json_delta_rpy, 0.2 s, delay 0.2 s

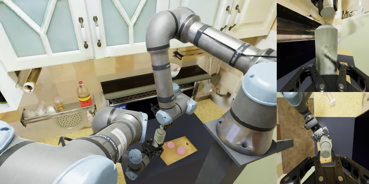R 420 -275 374, 2 5 -100, 100 1 2, 44. L 431 -261 202, 55 -84 -4, -84 -55 -6, 71. Camera -214 114 1203, 75 -26 -61, -32 -95 0

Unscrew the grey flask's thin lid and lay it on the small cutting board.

{"right": {"position": {"x": -1.5, "y": -38.0, "z": -38.9}, "rotation": {"roll": -0.3, "pitch": 0.6, "yaw": -5.7}, "grip": 0.06}, "left": {"position": {"x": 2.8, "y": -0.4, "z": 0.4}, "rotation": {"roll": -4.1, "pitch": 5.6, "yaw": 0.1}, "grip": 0.35}}
